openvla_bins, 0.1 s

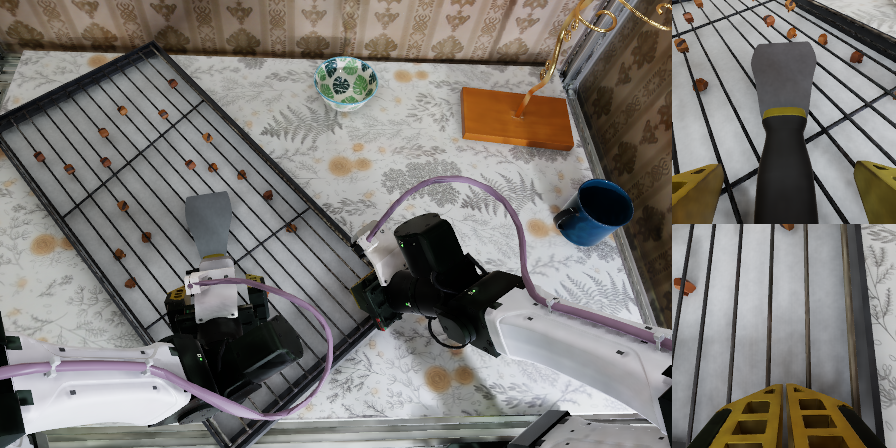R 38 96 727, -57 6 82, 70 -48 52, 0. L -172 92 708, -23 -54 81, 97 -15 17, 78. Camera 727, 7 -47 -88

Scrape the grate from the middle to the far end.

128 128 128 128 128 128 0 128 128 128 128 128 128 205
